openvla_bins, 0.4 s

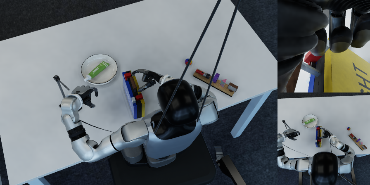R -3 -39 1352, -93 37 -2, -33 -81 49, 75, tips -33 51 135, -30 144 128, -32 75 77, -47 78 73, -57 80 60. L -183 34 1278, 50 51 70, 15 -85 51, 42, tips 11 70 134, 10 125 131, 14 82 77, 29 84 75, 42 84 66. Camera 1305, 0 -51 -86

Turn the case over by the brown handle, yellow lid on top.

120 132 128 129 129 128 233 128 128 128 128 128 128 128 128 128 128 128 128 128 128 128 128 128 128 128 128 128 126 128 128 128 128 128 128 128 128 128 128 128 128 128 128 128
